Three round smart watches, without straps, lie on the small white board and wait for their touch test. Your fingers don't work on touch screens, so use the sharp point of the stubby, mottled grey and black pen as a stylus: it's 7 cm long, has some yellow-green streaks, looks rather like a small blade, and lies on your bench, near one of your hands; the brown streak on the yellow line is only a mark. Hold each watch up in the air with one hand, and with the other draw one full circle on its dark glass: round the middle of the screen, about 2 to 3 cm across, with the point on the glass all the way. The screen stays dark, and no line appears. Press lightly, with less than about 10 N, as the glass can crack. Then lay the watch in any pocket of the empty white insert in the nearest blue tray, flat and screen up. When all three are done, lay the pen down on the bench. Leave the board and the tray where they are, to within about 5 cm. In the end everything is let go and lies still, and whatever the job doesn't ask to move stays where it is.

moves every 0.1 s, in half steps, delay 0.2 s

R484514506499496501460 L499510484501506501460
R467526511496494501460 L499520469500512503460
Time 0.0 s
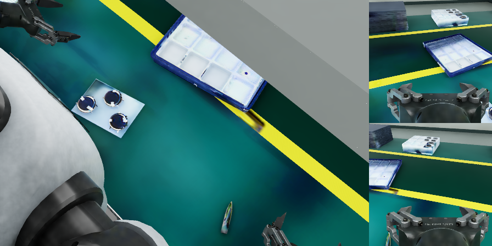C565 R555704298541557572586502450102e448665198 L435707413571559537549496413102e329653312

R437552519493488504460e496456471 L495540440498524504468e468444515
R415566528491484505460e502448463 L493552423501532507488e463436522
R396584532487482506470 L486570407498536510500
R393588534487482506481 L491572403498538510500
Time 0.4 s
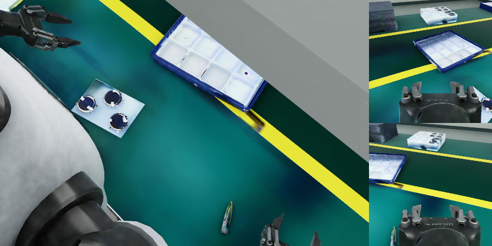C565 R545713302535560572590500456052e447661196 L435713402575561527534499406061e325647313

R401586533491482508493 L490576415498534510500
R415586528493484507500e519496488 L494572427498528507500
R435578518493488504500e520502493 L493564447498520504500
R448568514494490505500 L494556460498516504500
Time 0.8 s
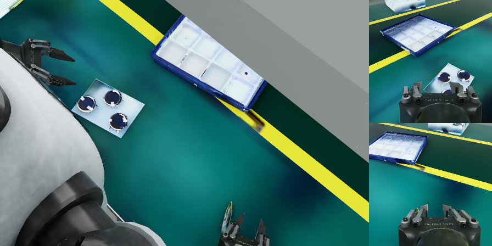C565 R527730308525566570594499467033e448657193 L434727385575565508511500401061e321641318

R470550511497494503500 L497542476500510503500
R481536509 L499530484500506500500
R490518504 L499516493
R496506501 L497506500
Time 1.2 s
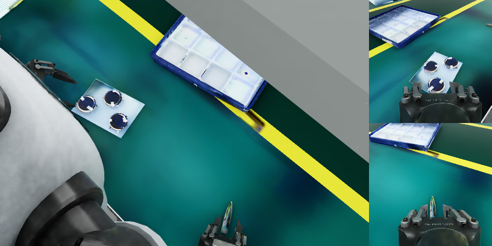C565 R520740310521569569596500471033e451658192 L433736379575566502502500400061e321641322

hold
hold
R500506500
R500512500499498501500
R500510500
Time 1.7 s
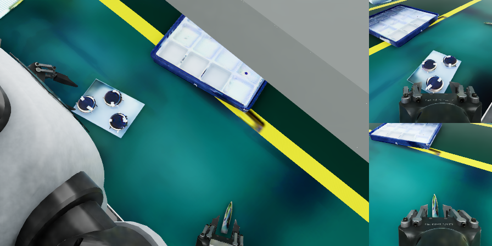C565 R520741310521569570596500471033e451658192 L433737379575566502502500400061e321642322

R500508500
R497512500
R497510500
R499508501
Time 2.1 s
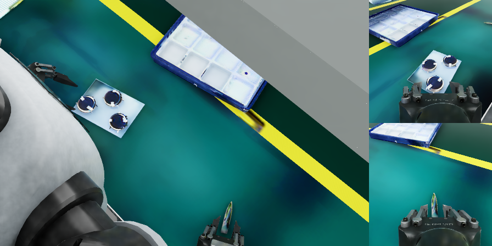C565 R520743310520569569596500472033e452659193 L433737379575566502502500400061e321642322

R500506500
R500506500
R500506500
R499506501
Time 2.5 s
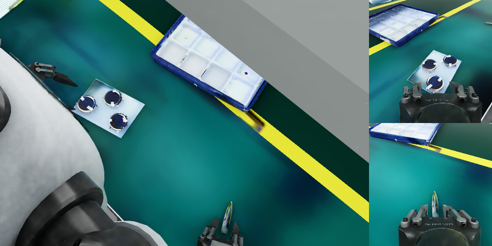C565 R520745310520569569596500472033e452660193 L433737379575566502502500400061e321642322

R500508500
R500506500
R500506500
R499506501
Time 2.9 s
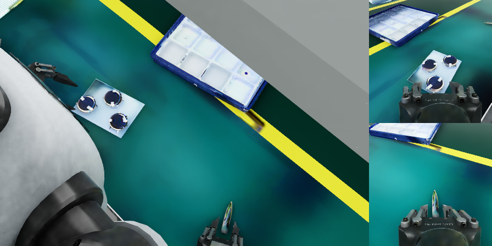C565 R520746310520569569596500472033e452660193 L433737379575566502502500400061e321642322

R499508501
R500508500
R500508500
R499508499
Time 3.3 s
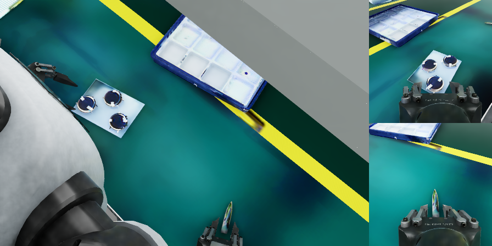C565 R520747310520569570596500472033e452661193 L433737379575566502502500400061e321642322

R500500500
hold
hold
hold
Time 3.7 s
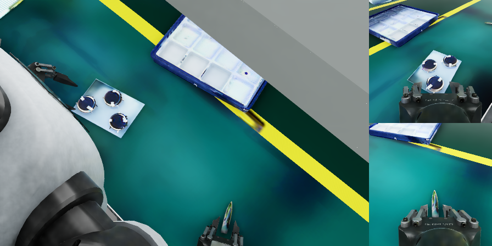C565 R520747310520569569596500472033e452661194 L433737379575566502502500400061e321642322

hold
R500504500 L508510500
R500506500 L516520499
R500506500 L517526498
R499506499 L514526498
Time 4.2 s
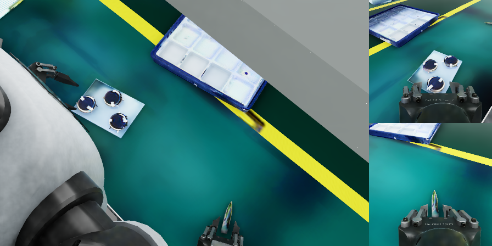C565 R520747311520569569596500472033e452661194 L435738379575566502502501400061e321644323

R497506497500500500468 L511526498
R497506497500500500468 L509524498
R497506497500500500477 L506520497
R496504498500500500488 L504516499
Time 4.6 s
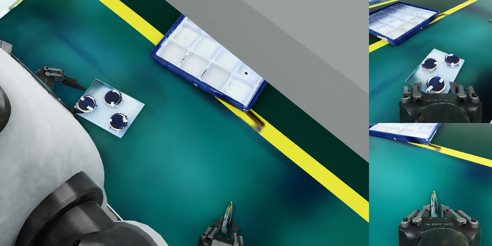C565 R521747311520569570596500472013e452662194 L437743379575566502502500400061e322648324

R496502498500500500488 L503514497
R496500498499500501488 L501512499
R497500497 L501506499499502501469
L501502499499502501469
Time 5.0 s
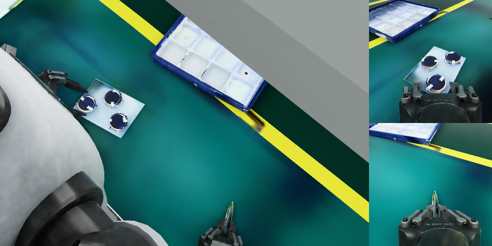C565 R520747311521569570596500472013e452662194 L438746379575566502502500400057e323650325

L500500497500500500477
L500500497500500500486
L500500497500500500486
L500502497500500500486
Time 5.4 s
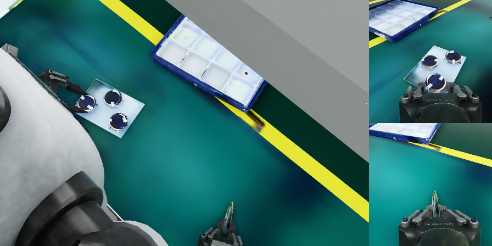C565 R520747311520569570596500472013e452661194 L438746379575567501501500400045e323650326

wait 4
R497480503500496500490 L500492500
R497460506500492500490 L500484500
R499450525503472497490 L504472502
R496452544503452497490 L507464502
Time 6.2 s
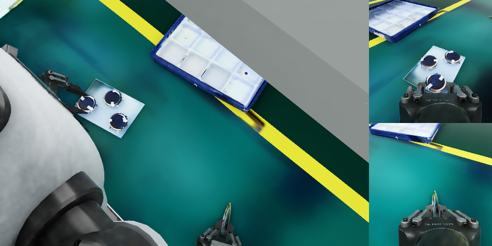C565 R519744310517570569597501475013e458661192 L438745379574567501501500400045e323649326

R503460554502440496490 L521458502
R506466557502438496490 L534458505
R503472557502436496490 L555458507
R500472557502436496490 L567460512
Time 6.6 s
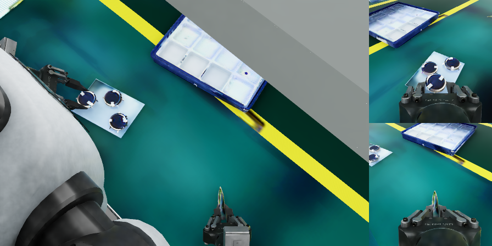C565 R516737319489569571599502514013e481663191 L441738379574567501502500400045e323649327

R501472558503436494490 L577466511
R501470561505436493490 L579472510
R502460565515436478490 L582476510
R502450574527434465490 L582476510
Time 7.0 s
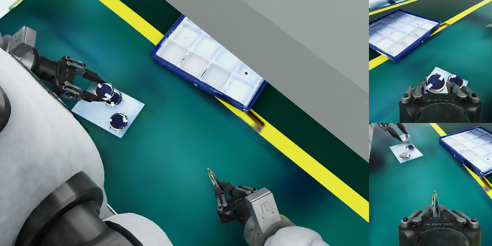C565 R513731330457569558579498562013e512669203 L456732382574567501502500400045e327659334

R493442573536440457490 L580476511
R495438575545446451490 L579476510
R485436570546448450490 L577478511e546552566
R485436570548448449490 L577478511e552550569
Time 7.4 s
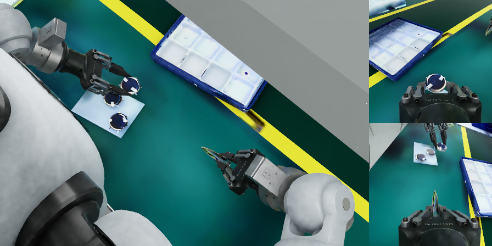C565 R513723341454569556546465582013e524672214 L470729383574567501502500400045e333669344

R484438571547448447490 L576480512
R484444569544450447490 L577480511500502500490
R482446570542450446490 L567486512e537446687
R482450570541450444490 L562490512
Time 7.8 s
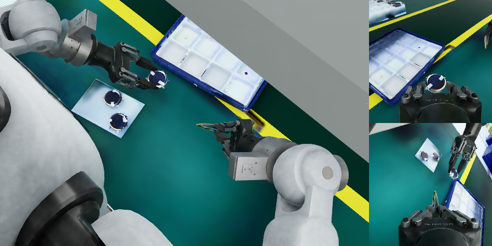C565 R511712355460568562489430570013e528675222 L488724386575566501502499400045e343672367

R479452570541450444490 L558490507
R480454567541450444490e533498546 L553490511
R480460567537450442490e560468540 L545490511
R484470560533450438490 L539490510
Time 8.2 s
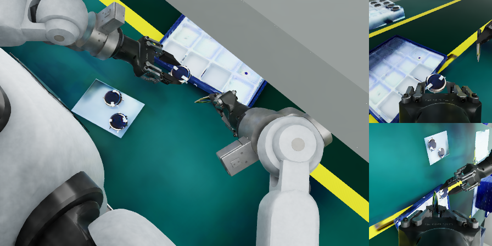C565 R510705368465565567445428541013e532677230 L498722387575567500501499400045e351667389

R483474556531454442490 L532492509
R483480550527458446490e560452543 L526494508
R486488545522464453490e550458541 L519498507
R488490540519470458490 L514498506
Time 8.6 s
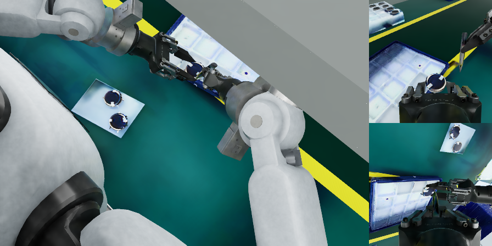C565 R507700381471563572409458500013e544669238 L505720388575567501501500400045e359665398

R490510533514478468490 L507498505e510476526
R486522532511482479490e528472528 L504498504e507470529
R489528518505490490490e527466521 L500500506
R498524507500496494490
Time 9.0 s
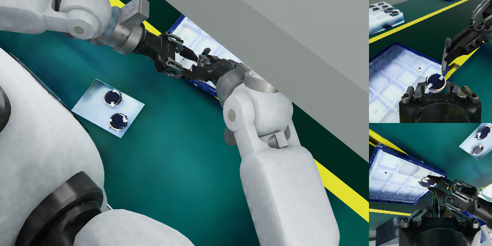C565 R505702387473561574404476484013e549665243 L507720388574567501501500400045e361663401

R500514503 Le502482514
Re507490505 L501498504e502482514
R497496503e507490505 L500498506
R499496501
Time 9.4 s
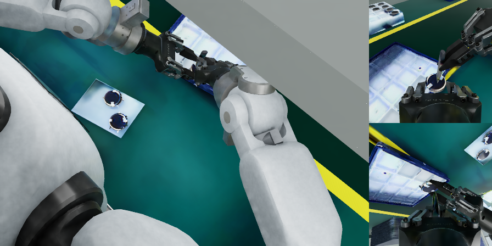C565 R505705388473562574404478483013e552662245 L507720388574567501501500400045e362661403

R500496500
R500496500
R500496500
hold
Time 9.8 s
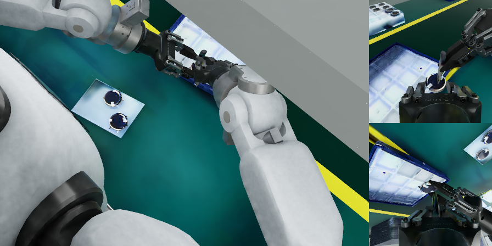C565 R506705388473562574404479483013e552661246 L507720388574567501501500400045e362660404

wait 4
R499504501
R499508501
R497510503 Le503476519
R497508503e517476509 Le506470524
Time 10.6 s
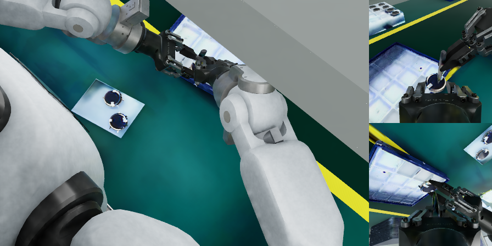C565 R505705388473562574404479483013e553660246 L507720388574567501501500400045e362659405

R496508501e521468508
R506506500
R506504500
R504504502 Le507472520
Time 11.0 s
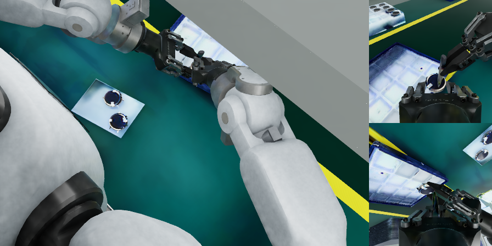C565 R504707388472562574404479482013e555657247 L507720389574567501501500400045e363656407

R504504502e512480505 Le509468525
R504504502e514476506
R506506500
R506506500
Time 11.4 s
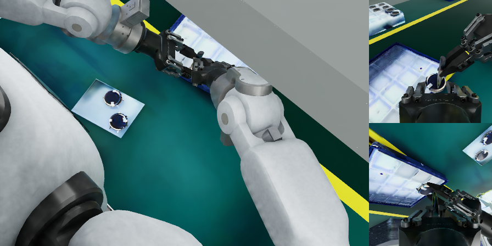C565 R504707388472562574404478482013e556655248 L507720389574567501501500400045e364653409

R504504502 Le506474516
R504504502 Le506472519
R503504500e510482505
R503506500e511480506
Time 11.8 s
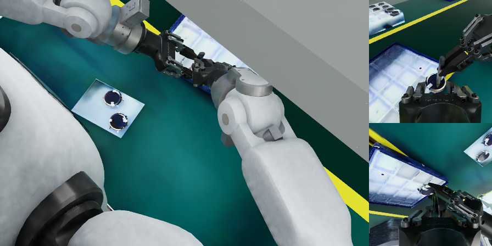C565 R505708388473562574404479482013e557654248 L507720389574567501501500400045e364652410

R506506500
R500500500
L500500500
hold
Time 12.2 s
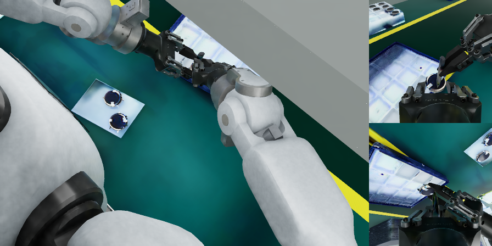C565 R504708389473562574404479482013e558652249 L507720388574567501501500400045e365650411

hold
hold
hold
hold
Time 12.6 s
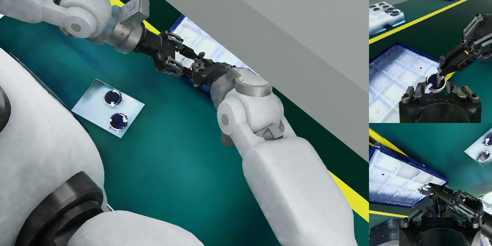C565 R505708388473562574404479483013e558652249 L507720388574567501501500400045e365650411

R506506495
R510510491
R515510487
R516508485
R519506488 Le508482512
R519504491 Le508480515
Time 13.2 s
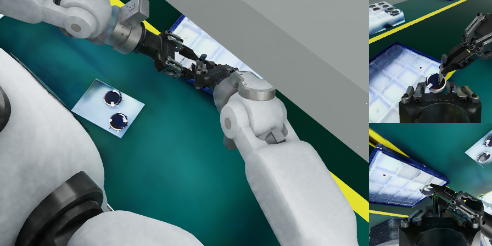C565 R506708387473561574404479482013e558650247 L507720388574567501501500400045e365650412

R520504495e507480496
R524502500e508480500
R522504504
R522504507
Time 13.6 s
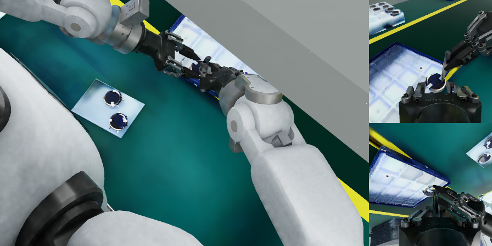C565 R509708386472561574404478482013e559648246 L507720389574567501501500400045e366648413

R515502511 Le508482512
R512500513 Le508480512
R506500516
R503502516
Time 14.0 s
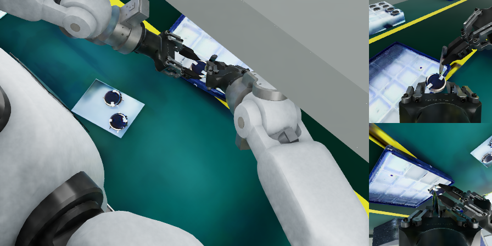C565 R511708388473561574404479482013e559647247 L507720389574567501501500400045e366646414

R498502515
R495502515
R491502514e506494519
R488502511e505492517 Le507484510
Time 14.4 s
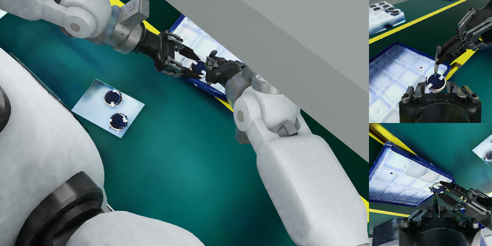C565 R511708391473562574404479482013e560648250 L507720389574567501501500400045e367645415

R486504505 Le507484510
R484504501
R480504496
R479506492
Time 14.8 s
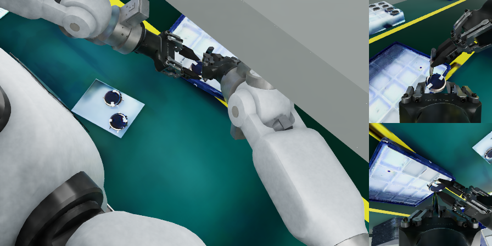C565 R509708392474561574404480483013e560648252 L507720389574567501501500400045e367644415

R479508489
R484508485
R488506481 Le507486507
R493506480 Le507486507
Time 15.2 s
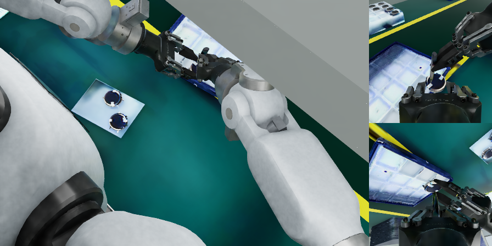C565 R506708391473561575404479483013e560648252 L507720388574567501501500400045e368643416

R498506480
R502506482
R507504483
R509502486
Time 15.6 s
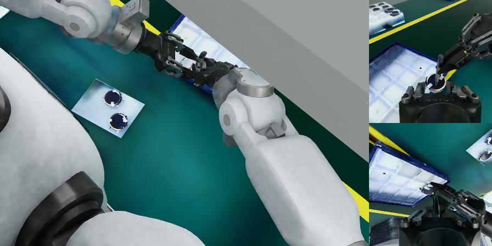C565 R506708388473561574404479483013e560647249 L507720388574567501501500400045e368642416

R505494490
R502486496
R501472499e507480499 Le507488507
R503460503e508476500 Le507488507
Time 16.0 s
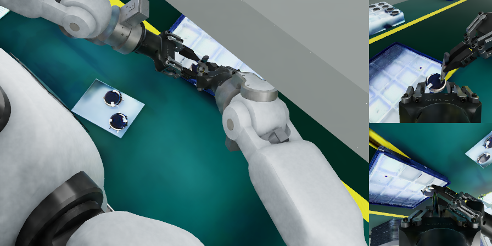C565 R506707386473562574404478483013e560645247 L507720389574567501501500400045e368642417

R511464482 L496514517
R515472460 L494524535
R523484445 L490546563501496501490
R523490442 L486562577
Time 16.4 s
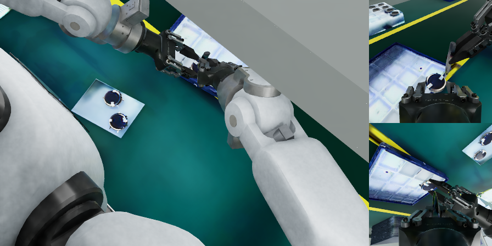C565 R508701382473562574404478483013e561641243 L507721391575566500500500400045e368641417

R519496453 L485566570499496501490
R513500464 L486562562
R502500482 L491548538
R499502493 L495538524501498501490
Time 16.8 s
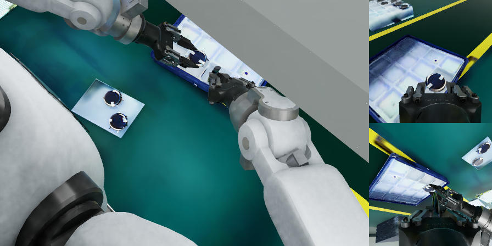C565 R513700373473562574404479483013e559637233 L504733405575566502503500400045e368641417

R496502498 L500518508
L497510500
hold
hold
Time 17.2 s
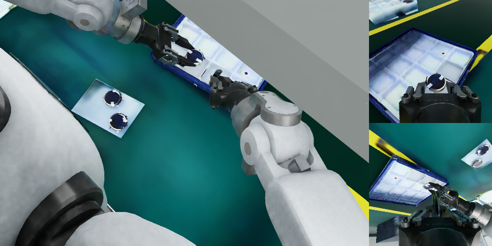C565 R512700372473562574404479483013e559636232 L504737407574567503503500400045e368642417

hold
hold
hold
hold
hold
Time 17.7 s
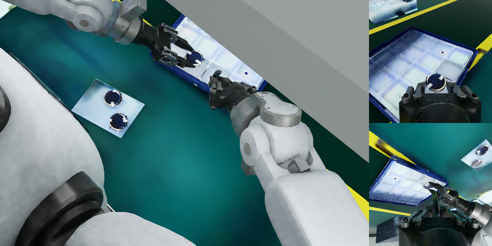C565 R512700372473562574404479483013e559636232 L504737407574567503503500400045e369642417

hold
L503508497
L506518495500498500490
L503522494
L499524496
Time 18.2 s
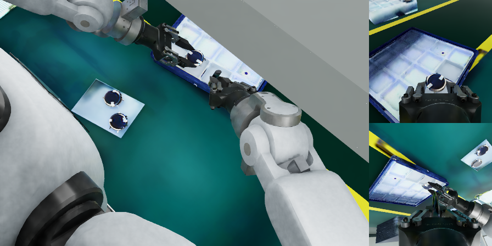C565 R512700372473562574404479483013e559636232 L505738407575566503504501400045e369642417

L497522500
L497520500
L496516498
L497512500
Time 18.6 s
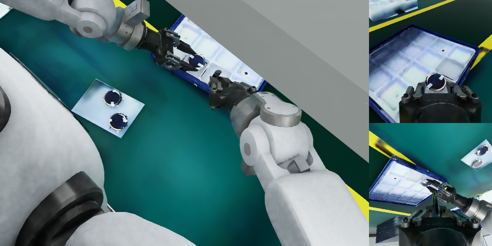C565 R512700372473562574404479483013e559636232 L505742407575566504504501400045e371644417

L497508497499500501514
L497504497499500501505
L497490497
L497476497
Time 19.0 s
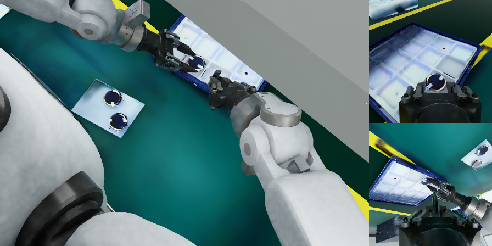C565 R512700372473562574404479483013e559636232 L505743407575567504505500400052e371644417

L488454492
L476440489
L442458472500500500511
L414478456500502497511e425460473
